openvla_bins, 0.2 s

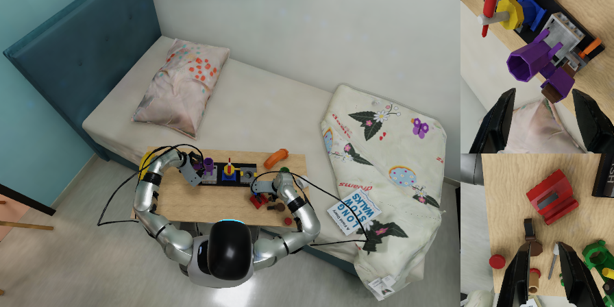R 171 185 1072, -17 48 86, -3 -87 49, 29. L -143 46 1046, 42 16 89, -75 61 24, 59. Camera 1226, 2 -48 -87

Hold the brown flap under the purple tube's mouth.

127 145 141 130 157 92 90 115 131 128 99 160 72 192
